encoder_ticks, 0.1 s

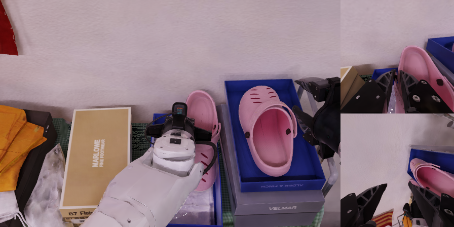R joints -36 -72 88 -90 123 7 -75, 650 -194 317, 88 29 -37, -36 -7 -93, 60. L joints -7 -91 41 -39 -140 10 25, 760 16 107, 85 -9 -51, -11 -99 -1, 15. Camera 177 40 861, 62 0 -78, 1 -100 0
1639,1228,3045,1023,3451,2128,1198,60,1966,1015,2510,1599,460,2157,2330,15

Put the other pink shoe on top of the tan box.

1639,1228,3045,1023,3451,2128,1198,60,1934,1028,2500,1569,448,2181,2345,0
